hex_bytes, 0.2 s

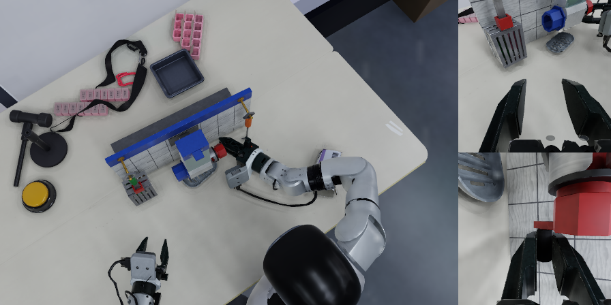R -14 1085 359, -80 22 55, -11 -97 23, 13. L -165 1030 101, 11 41 91, 99 -1 -12, 39. Camera 1139, 0 96 29, 100 0 0

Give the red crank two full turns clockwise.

8137F07BB800800800FFF80080080080080080082F
